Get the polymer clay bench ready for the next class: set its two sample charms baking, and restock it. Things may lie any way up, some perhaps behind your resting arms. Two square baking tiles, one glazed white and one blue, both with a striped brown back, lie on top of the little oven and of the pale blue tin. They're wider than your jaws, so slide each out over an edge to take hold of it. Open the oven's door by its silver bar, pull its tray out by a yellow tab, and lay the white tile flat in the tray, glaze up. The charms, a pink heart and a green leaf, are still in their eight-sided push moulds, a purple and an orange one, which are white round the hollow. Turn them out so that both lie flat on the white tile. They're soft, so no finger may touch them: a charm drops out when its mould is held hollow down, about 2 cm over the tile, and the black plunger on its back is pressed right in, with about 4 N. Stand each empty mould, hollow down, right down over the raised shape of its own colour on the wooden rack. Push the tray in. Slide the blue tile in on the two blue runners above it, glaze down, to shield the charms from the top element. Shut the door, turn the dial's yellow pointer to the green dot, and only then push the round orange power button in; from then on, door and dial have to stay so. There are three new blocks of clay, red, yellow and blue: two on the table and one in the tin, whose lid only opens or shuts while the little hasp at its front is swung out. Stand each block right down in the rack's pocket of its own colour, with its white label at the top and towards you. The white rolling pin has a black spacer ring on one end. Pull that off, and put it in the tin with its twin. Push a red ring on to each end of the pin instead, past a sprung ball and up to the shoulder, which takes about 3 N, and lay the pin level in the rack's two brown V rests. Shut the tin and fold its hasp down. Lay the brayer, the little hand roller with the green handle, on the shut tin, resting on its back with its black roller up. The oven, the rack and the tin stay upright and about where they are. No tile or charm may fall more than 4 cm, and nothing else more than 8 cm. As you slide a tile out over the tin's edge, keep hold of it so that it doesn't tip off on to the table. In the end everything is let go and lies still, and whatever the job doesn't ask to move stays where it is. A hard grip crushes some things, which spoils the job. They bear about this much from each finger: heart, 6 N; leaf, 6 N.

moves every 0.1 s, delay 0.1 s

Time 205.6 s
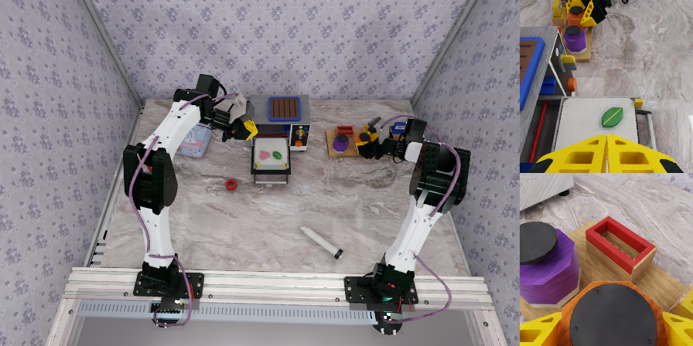C558 R579719419437549561569499572052 L487677396586551502499505400000

R500506500
R500506500
R500506500
R500505499
R500503499
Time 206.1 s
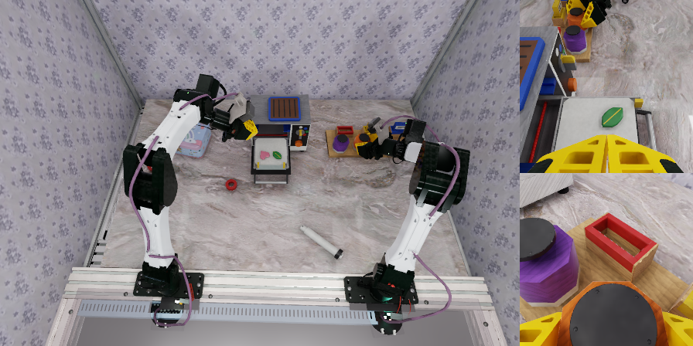C558 R579720419437549560569500572052 L487677396586551502499505400000

hold
hold
R500501499499500500514
hold
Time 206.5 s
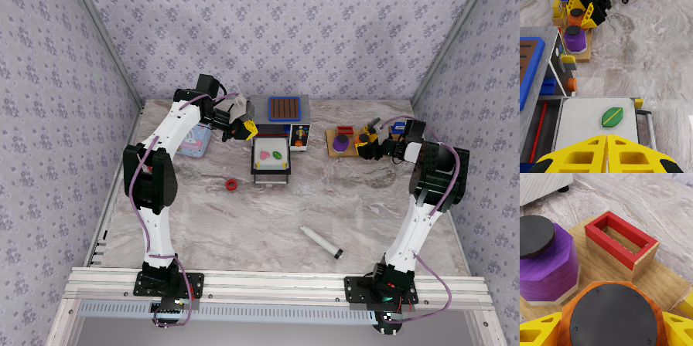C558 R579720419437549560569500572059 L487677396586551502499505400000

R500501499499500500515
R500502499499501500505
R507496493499503500500
R515489486500505499500
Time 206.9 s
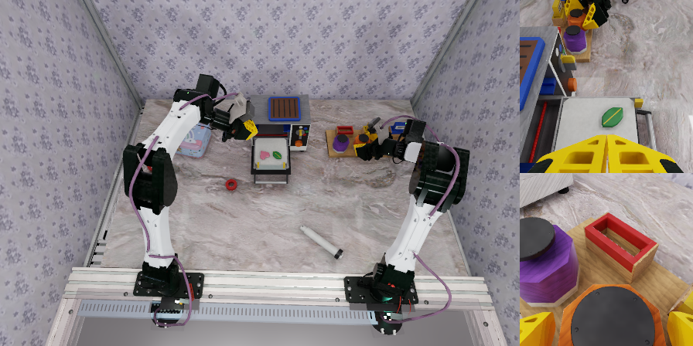C558 R579719419437549560569499572069 L487677396586551502499505400000

R523477477502507499500
R529462471504509498500
R522462479505507497500
R510471488504504498500
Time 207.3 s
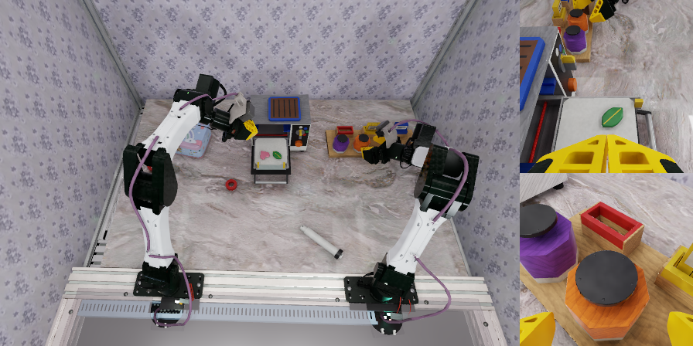C558 R588712413443547567575496566069 L487677396586551502499505400000

R500489491
R496499491
R496499491
R497498491
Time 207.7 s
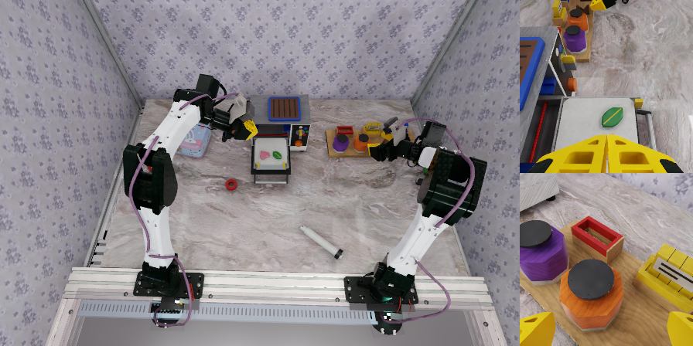C558 R588711413444547568575496566069 L487677396586551502499505400000

R497496493
R498493497
R499494499
hold
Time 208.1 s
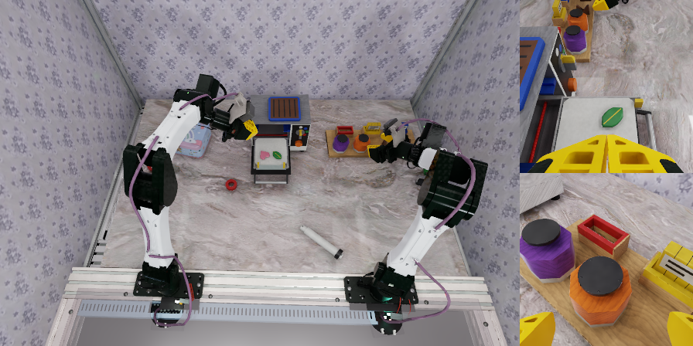C558 R588710411444547568575495566069 L487677396586551502499505400000

R500503499
R500503499
R500503499
R500502500
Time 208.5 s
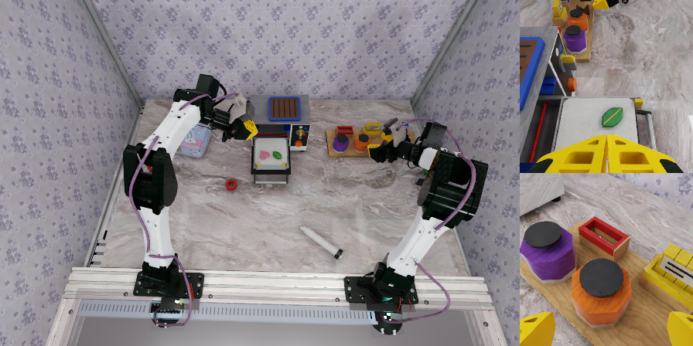C558 R588710411444547568575496566069 L487677396586551502499505400000

hold
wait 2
R490492496496503499500 L497501503496498498514
R479482491492505498500 L494502506491496496507
R472474487490506497500 L493502509487494495500
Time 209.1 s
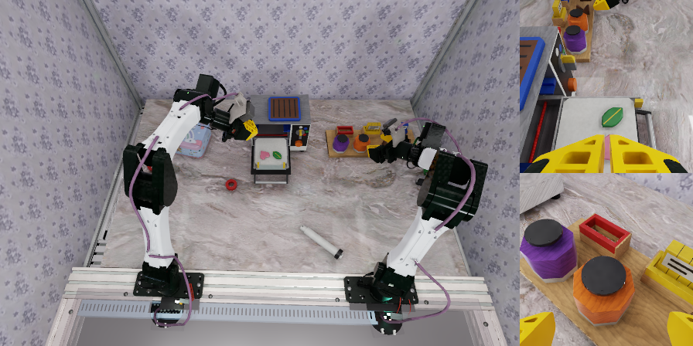C558 R583707409446551566577498564069 L487678397586551502501502400007

R473470484490509496500 L491502511484493493500
R477477479488512496500 L490500511482493491500
R482487478487513497500 L492498508483493490500
R479492481489511497500 L492497507483494490506
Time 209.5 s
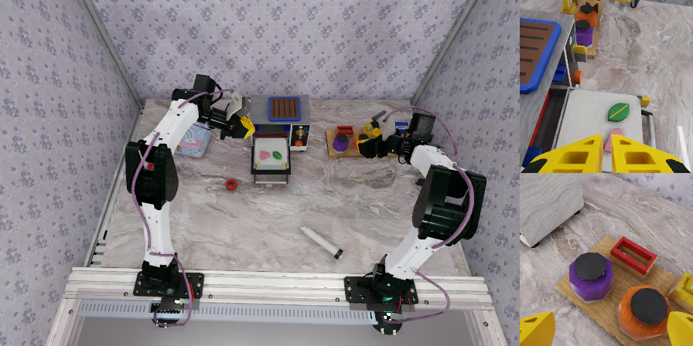C558 R573697405451557566580499560069 L484680402588548502508490401004

R475494486491509496500 L493497507483494490506
R470493487493508495500 L493498508482494490500
R481495492496506496500 L495498506486496492500
R481499495497508496500 L495496506487496492500
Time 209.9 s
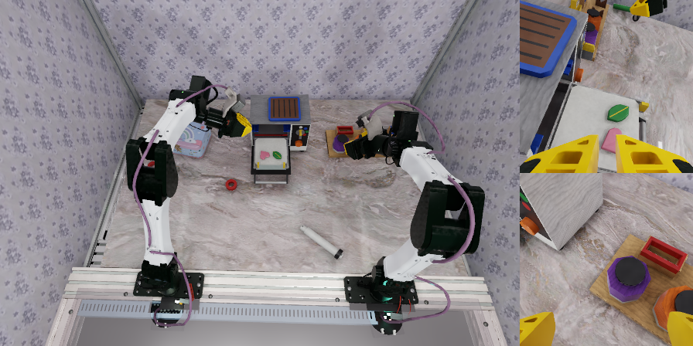C558 R561694400456564563582500557069 L482681404590543501513474404010

R478504497496510495500 L494495506487495491500
R469506498495512494500 L493497507485494490500
R475502499497509495500 L493498506487495492500
R480499499500514495506 L493501508487495491507
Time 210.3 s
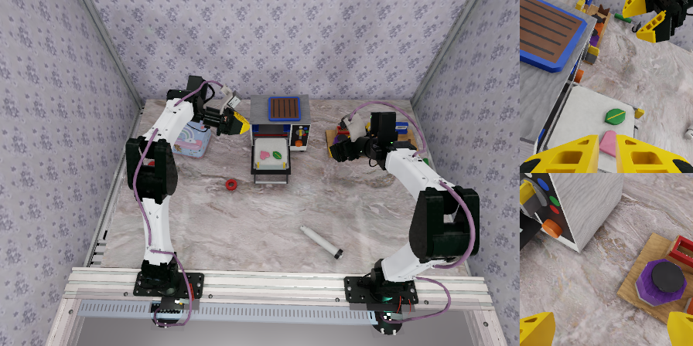C558 R549697397462570561584500554070 L480680406592538501517461410011

R480496498502517495506 L493503509487495491507
R474495496504520495500 L492503511486495490500
R480494499505516496500 L493503508489496492500
R485491499507518498500 L493504508488496492500
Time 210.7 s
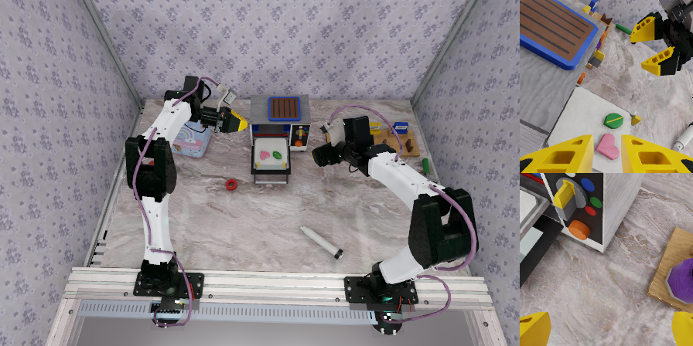C558 R538698393470573562588496547074 L478681409594534502520451415016

R485488498510520499500 L493503509488496491500
R478484495512521499500 L492504510486495490500
R479482499512516500500 L493505508488496492500
R484479499515518503500 L492506508487496492507
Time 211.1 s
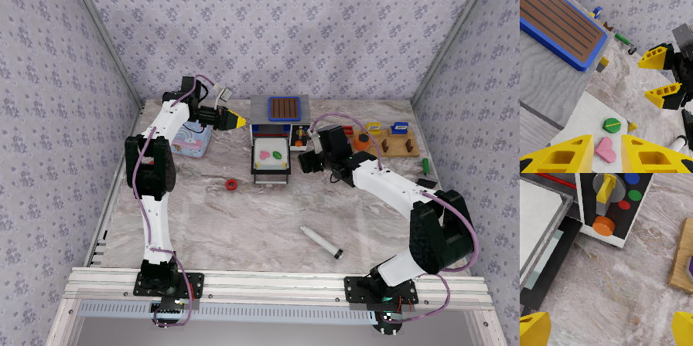C558 R528698387481571568593491535074 L476682411595530503521439424018

R485477496517520505500 L492505509487495491507
R482475492519521506500 L491506510486495490500
R472477490521520509500 L489506512484493490500
R473480494523523512500 L488500515484493489500
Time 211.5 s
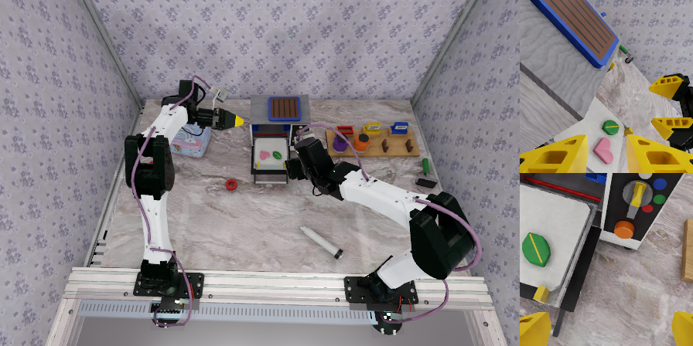C558 R520695381488564576596489525074 L474685414597525505522428434022

R482484501520521511500 L490499512487495490500
R482498506516518509505 L491495511489495491508
R480513508513515507505 L491495510490496491508
R473522506511511505500 L491497509489495491500
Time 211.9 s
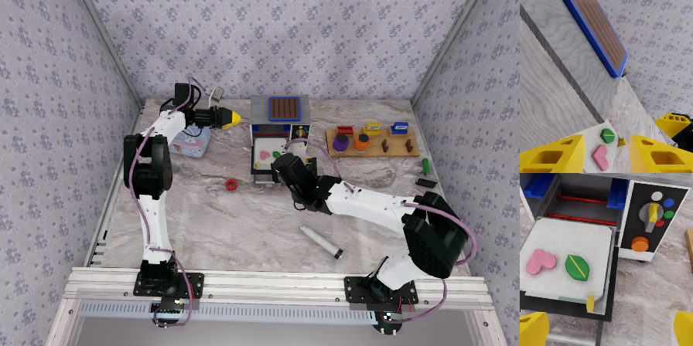C558 R510695378494551586599494511079 L471687418598519509521415451030

R477516505510508505500 L492495507493497493500
R479516503511509506500 L491493507493496493500
R480517502512510508500 L491492508494496493500
R478524500512510508500 L490496507492496493500
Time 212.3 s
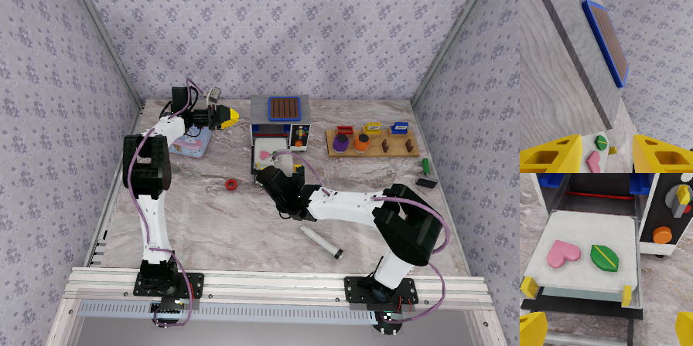C558 R502702376495546589600497508079 L470688420598515512519409463030

R482522500510509507500 L491495507494497494500
R491513503508507505500 L489496510491495493507
R498504505506506503500 L487502512486493491507
R501501506505505502500 L486507513483492491507
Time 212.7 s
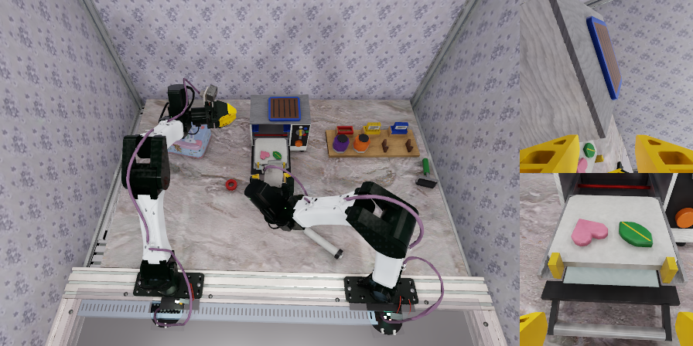C558 R498706375495542591600500505079 L468686423598511515515405473036

R502503506504504500500 L486507513484492491500
R502503505504504500500 L487503512487492493500
R502504505503504499500 L491499509493493495500
R502505505503504499500 L491500509494493496500
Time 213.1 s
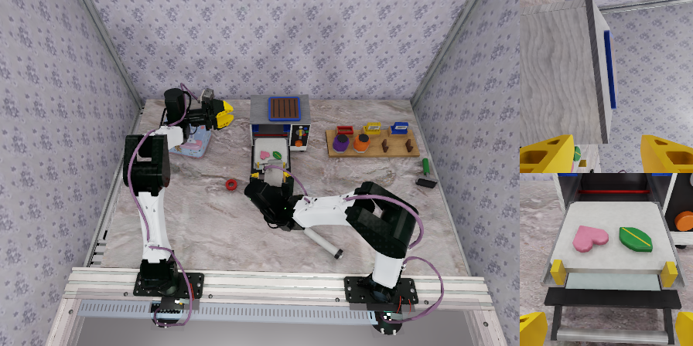C558 R498706376496541591600501504079 L465687425598507518509401491040

R502505504502503499500 L491503509494493496500
R501502503 L489507510492492496500
R500498502 L488508511491491496500
R500498502 L489507510493492496500
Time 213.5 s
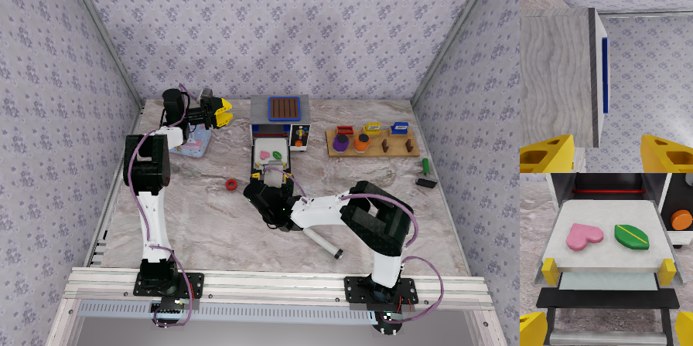C558 R498707376498539592600500502079 L464688427598505521506400500040

L491506507497493497500
L493505505500495499500
L494505504501495499500
L494504504502495500500
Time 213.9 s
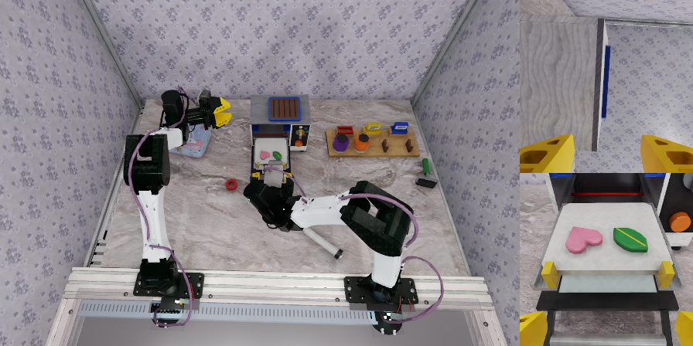C558 R498707376498539592600500502079 L463688427597505522504400504040

L494504504502495500500
L495504504502496500500
L497502503502497500500
L499501501
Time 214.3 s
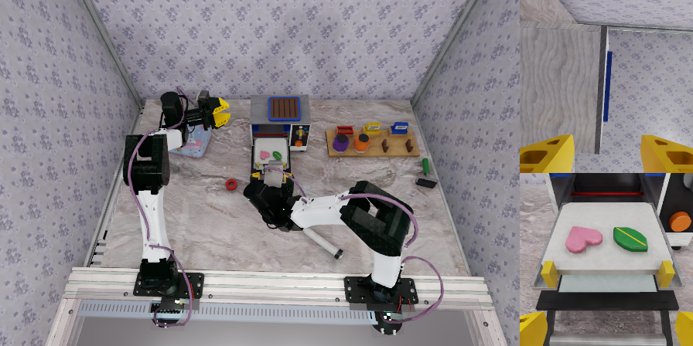C558 R498707376498539592600500502079 L462689428596504526503400503040

hold
hold
hold
hold
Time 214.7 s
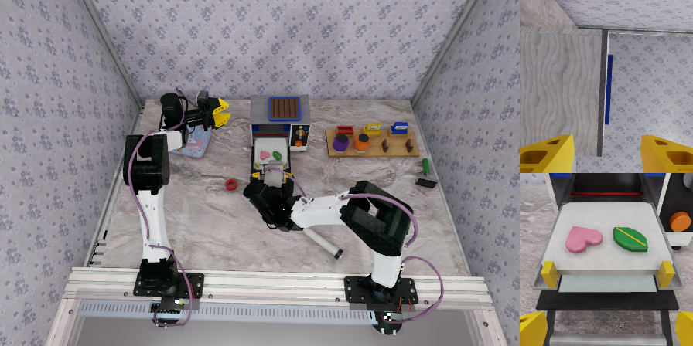C558 R498707376498539592600500502079 L462689428596504527503400503040

R496499507500498500500
R493498514500496500500
R492498519500496500500
R493497522500497500500
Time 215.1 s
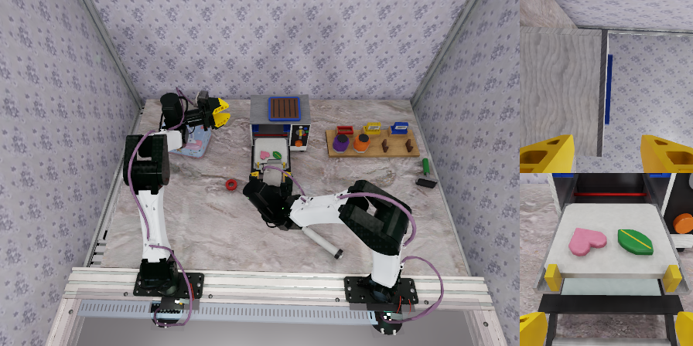C558 R497707379498539592600500503079 L462689428596504527503400503040

R494497527500497500500
R493497531500496501500
R495498535500496501500
R496497538501497501500
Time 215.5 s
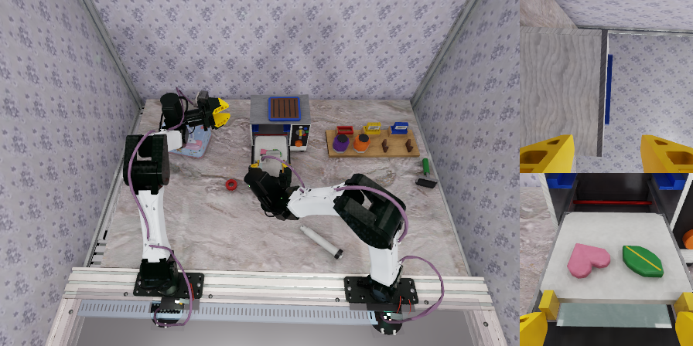C558 R497707388497540592600499503079 L462689428596504527503400503040

R497498538500497500500
R498500538500497499500
R499500537500497499500
R499501535499498498500
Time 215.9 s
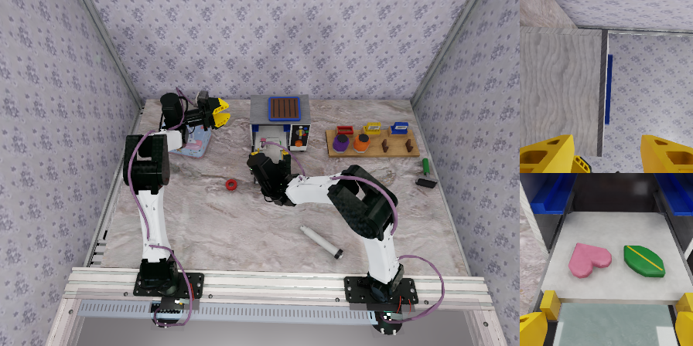C558 R497707401497540592600499503079 L462689428596504527503400503040

R500501525
R500501522
R501501519
R501501520
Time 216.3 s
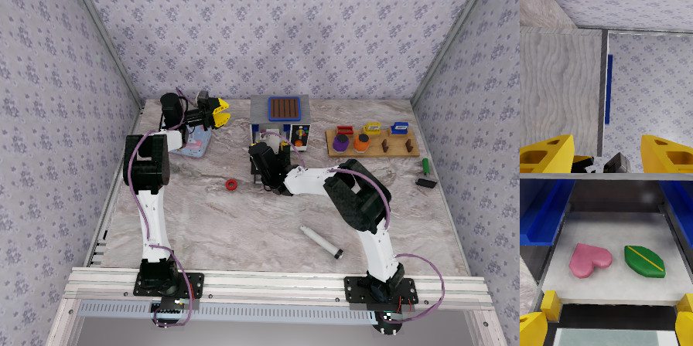C558 R497707408497540592600499503079 L462689428596504527503400503040

R501501515
R501501512500499500500
R502501511
R502501511
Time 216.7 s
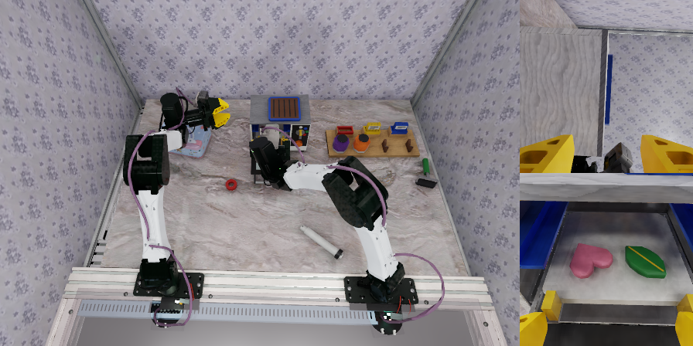C558 R497707411497540592600499504079 L462689428596504527503400503040

R503500512500500501500
R503499512501501501500
R504498512501502501500
R504497511
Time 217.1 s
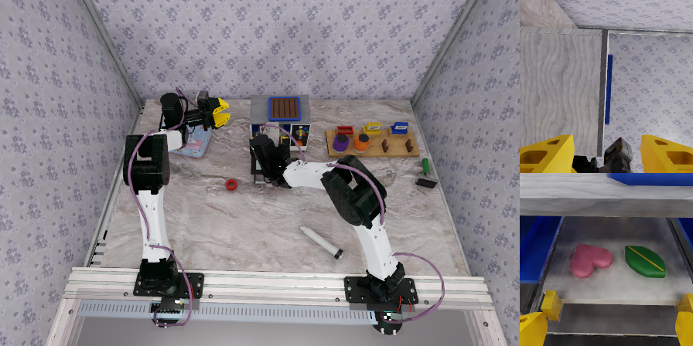C558 R497707414497539592600500503079 L462689428596504527503400503040

R504497509
R504497507
R504497506
R504497506
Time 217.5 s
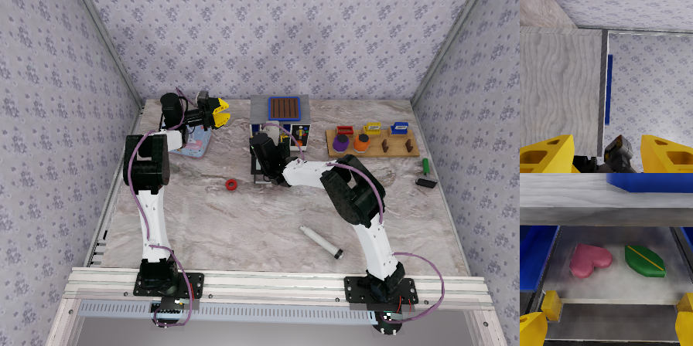C558 R497707414498540592600499502079 L462689428596504527503400503040

R504497506
R504497506
R504498506
R504497506
R504497506
R504497506
R504498506
R504497506
R504497506
R506495496502503502500
R507493488502504503500
R508492482503505504500
R507492483503504503500
R504485482503502504500
R498478482504500505500
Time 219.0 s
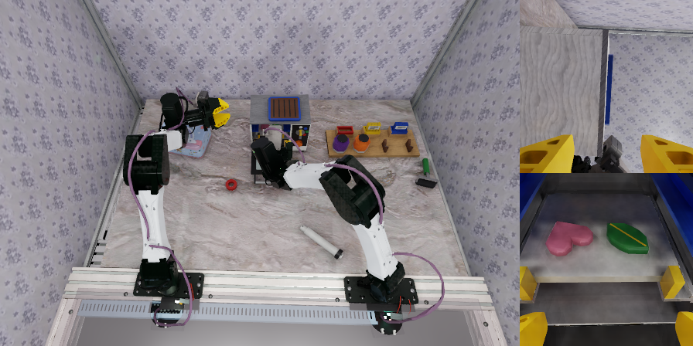C558 R500712412503541591600497498079 L462690428596504527503400503040

R496476481504499505500
R496477482504499504500
R497479483504499504500
R499480483503499503500
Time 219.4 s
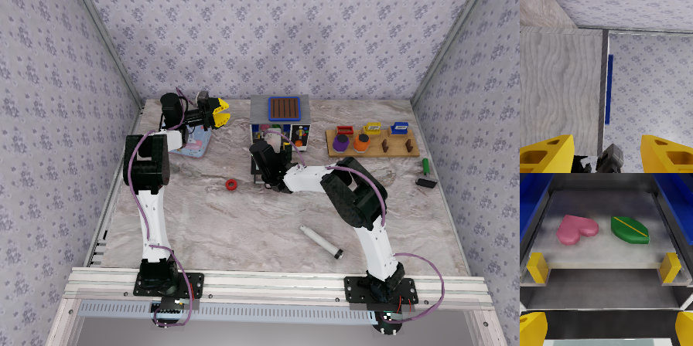C558 R499711408501541591600497500079 L462690428596504527503400503040

R499481484503499503500
R499480485503499504500
R499481487503499504500
R500481490503499504500
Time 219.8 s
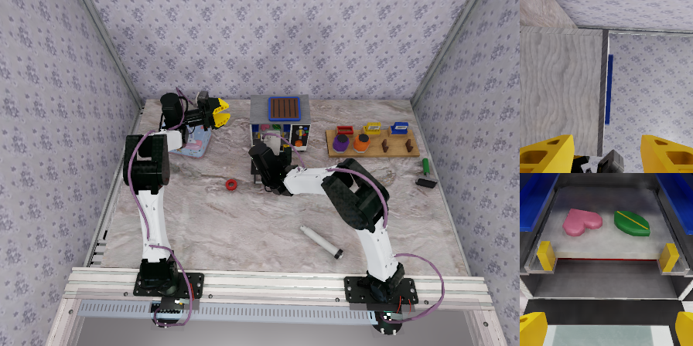C558 R498710406500542591600497501079 L462690428596504527503400503040

R500482491503500504500
R500482492503500504500
R499482492503500504500
R500482492503500504500
R499483493503500504500
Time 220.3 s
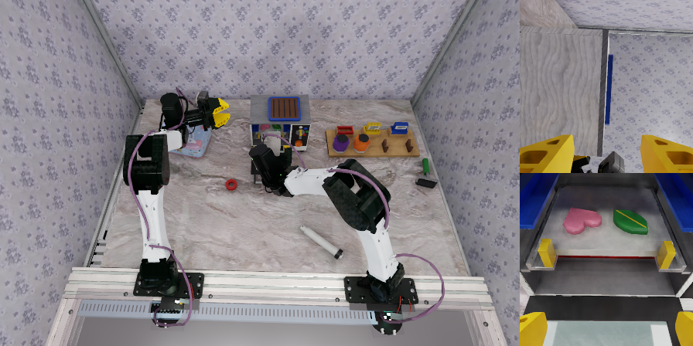C558 R499709405500541591600498501079 L462690428596504527503400503040

R499488496502500503500
R500495499
hold
R501503500
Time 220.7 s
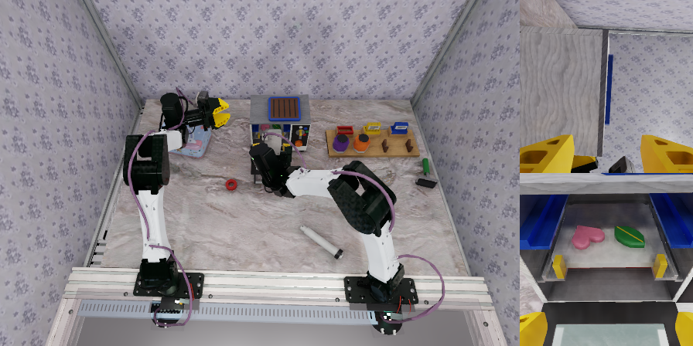C558 R498705404499539592600501501079 L462690428596504527503400503040

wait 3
R499486500499499498500 L499499499501501500500
R498472499497499497500 L498499497
R498465499496498497500 L498499497
R498453503497498500500 L498499498
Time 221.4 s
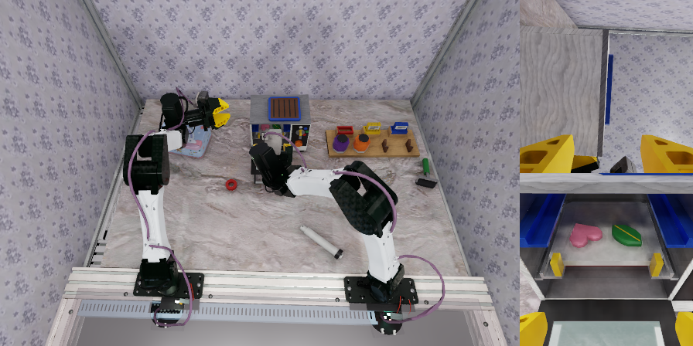C558 R498699404499540592600500501079 L462690428596504527503400504040

R501452504497498501500 L498498499
R503462504495498501500 L498497500
R507470513493498502500 L498497500
R512475523491499504500 L497497500
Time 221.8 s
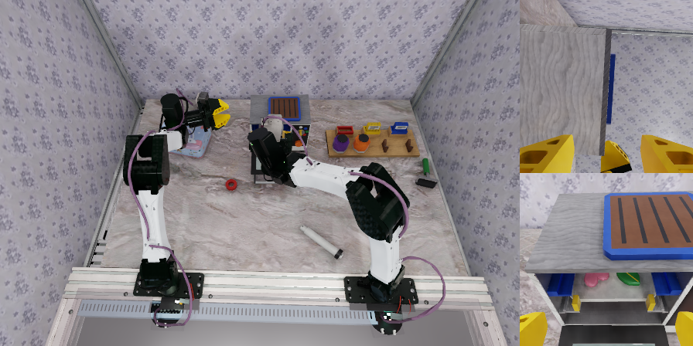C558 R497686405497540592600503502079 L462690428596504527503400504040

R512483523492499503500 L498497500
R515489526492500503500 L498497500
R515498527492499502500 L498497500
R516500531492500503500 L498497500
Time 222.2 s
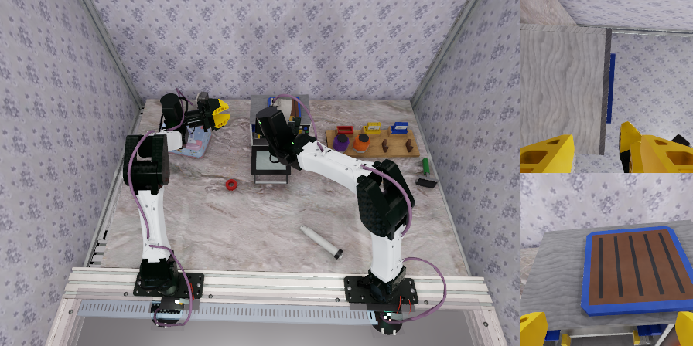C558 R504677413498542591600509499079 L461690428596504527503400504040

R513505529493500502500 L499497500
R512514526492499501500 L500497500
R508522521491498500500 L500497500
R506522519491498500500 L500498500
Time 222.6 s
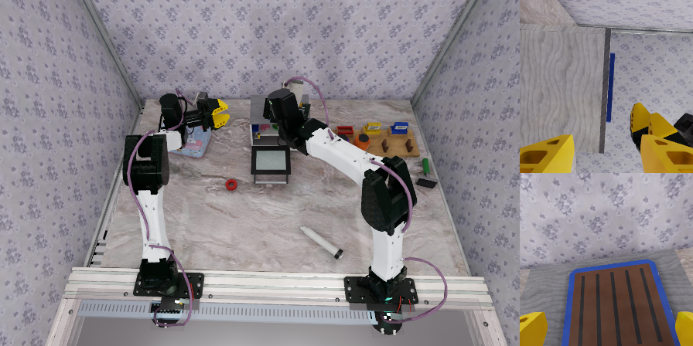C558 R510673421498542591599514495079 L461690428596504526503400503040

R506519518492498500500 L500498501
R505517517493498500500
R503517514493498500500
R501517513493498500500
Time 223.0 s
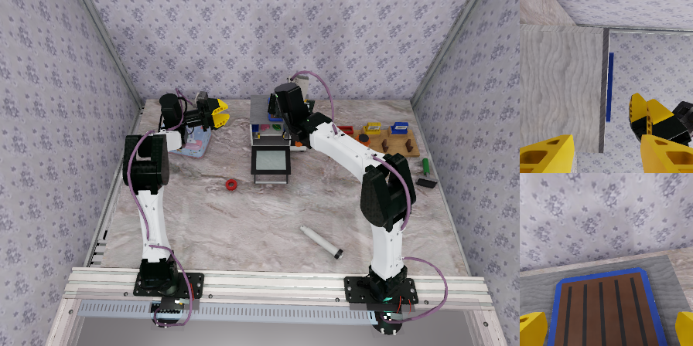C558 R514672425499544590599516494079 L461690428596504526503400503040

R501518512493498499500
R501518512493498499500
R503519513493498499500
R501519511494498499500
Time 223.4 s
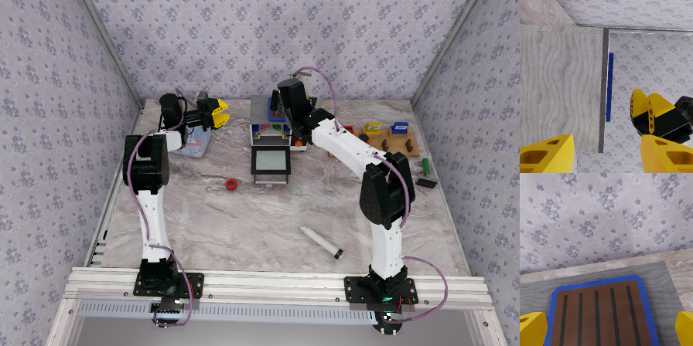C558 R515672427499545589598517493079 L461689428596504526503400502040

R499520509494498499500
R497519507494498499500
R496519506494498499500
R497519506495498499500
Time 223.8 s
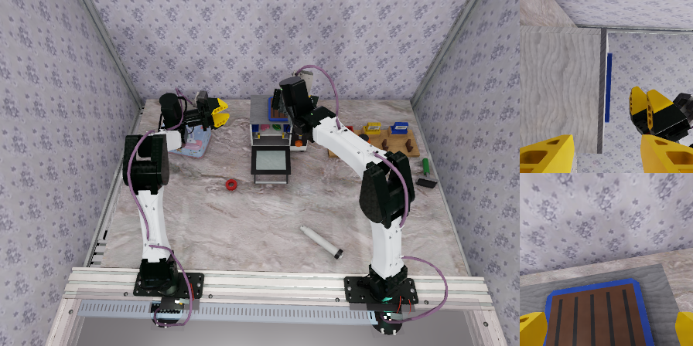C558 R516672428499545589598517493079 L461689428596504526503400502040

R497519506495498499500
R498517505495498499500
R499511503497499499500
R499502501
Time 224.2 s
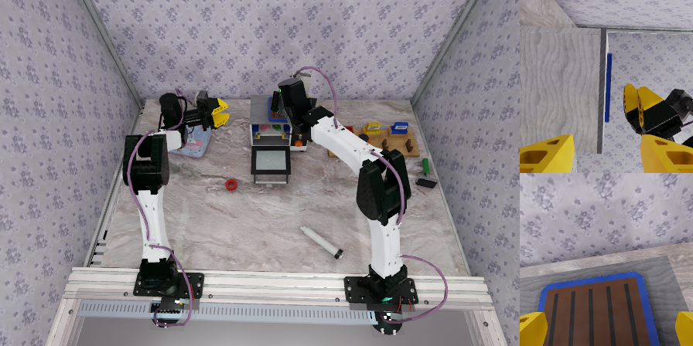C558 R515678429498550587599515494079 L461689428596504526503400502040

R499497500
R499497500
hold
hold
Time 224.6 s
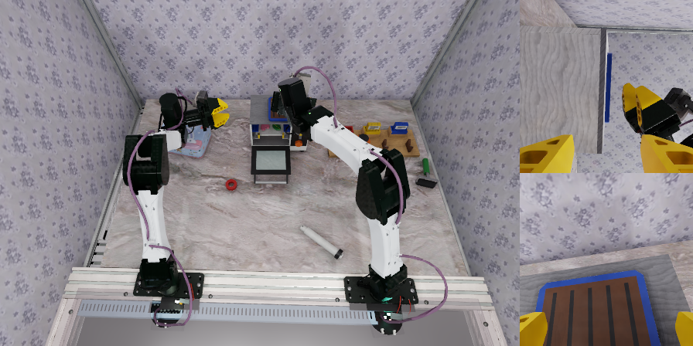C558 R515677429497550587599516494079 L461689428596504526503400502040

hold
R498504509501499501500
R497508515502498501500
R497510518502498501500
R499512518
R499508515504500501500
R499503513505500501500
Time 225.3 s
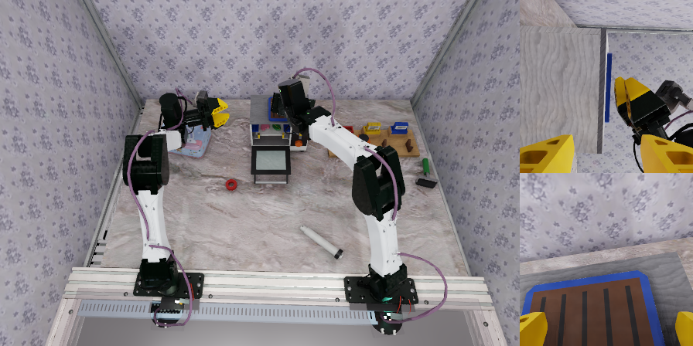C558 R515683434497551586598516494079 L461689428596504526503400502040

R499499510505500501500
R500500508503500500500
R501504506
R502507505
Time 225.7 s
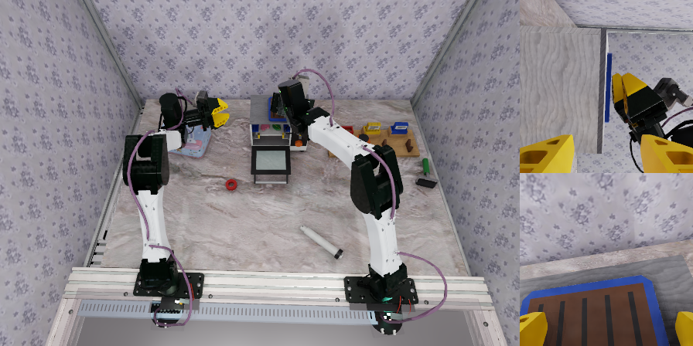C558 R515684435497550587598517494079 L461689428596504526503400502040

R502508504501501499500
R502509503
R503510503
R503509502
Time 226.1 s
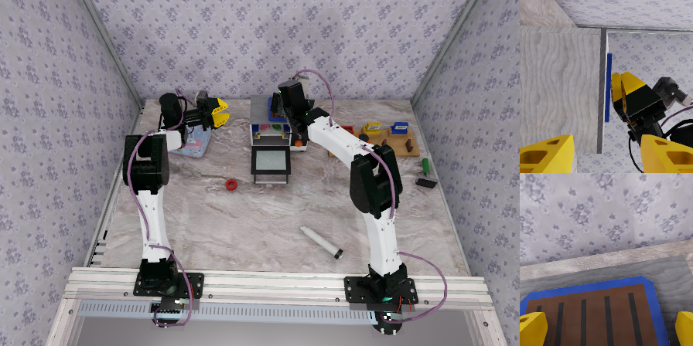C558 R515684435497550587598517494079 L461689428596504526503400502040

R503508502
R503508502
R503508502
R503508502
R503508502
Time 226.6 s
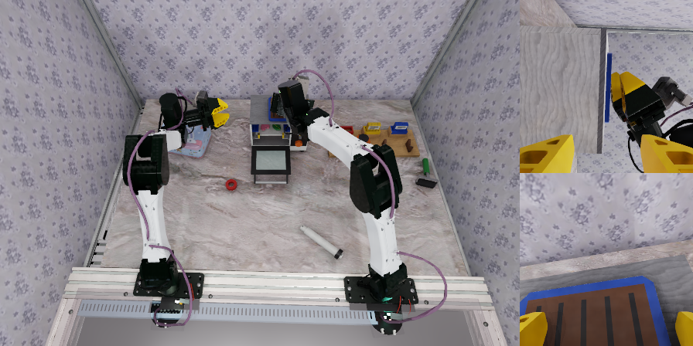C558 R515684435497549587598517494079 L461689428596504526503400502040

R503506501
R502503501
R502501500
R502501500
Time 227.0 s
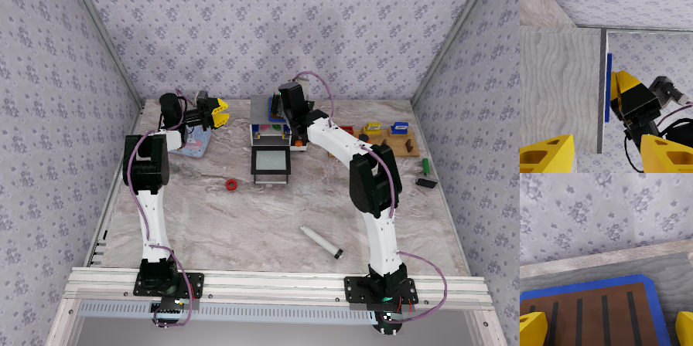C558 R515686435497549587598517494079 L461689428596504526503400502040

hold
hold
hold
R494503498
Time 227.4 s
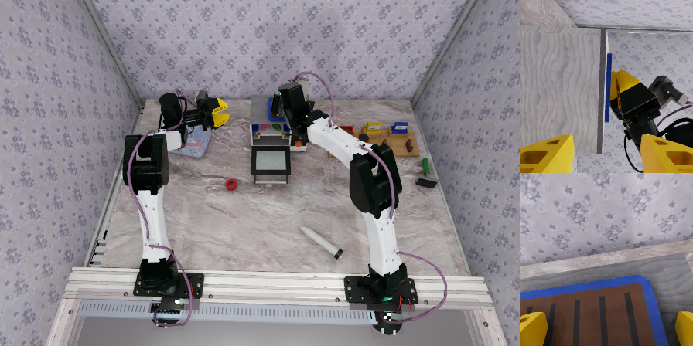C558 R515686435498549587598516493079 L461689428596504526503400502040

R488504497498500499500
R481504497498499499500
R478504498498498499500
R473503495497496500500
